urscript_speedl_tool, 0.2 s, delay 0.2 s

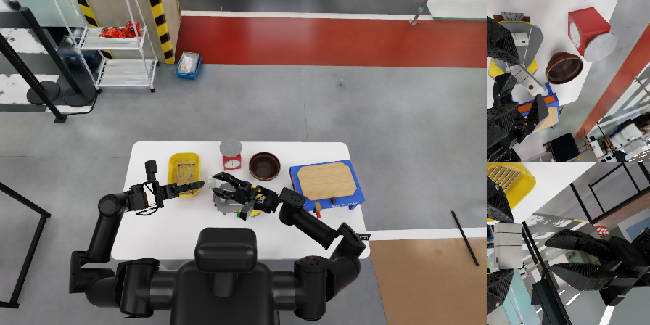R -106 1112 536, -92 8 37, 10 -90 43, 58. L -152 1083 511, 77 46 45, 59 -77 -24, 50. Camera 1374, 2 87 49, 100 -2 0

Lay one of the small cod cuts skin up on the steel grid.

speedl(in_tool([-0.001, 0.000, -0.002, 0.00, 0.02, -1.98]), a=5) # right
rq_move(143) # right
speedl(in_tool([0.000, 0.000, 0.000, 0.00, 0.00, 0.00]), a=5) # left
rq_move(120) # left
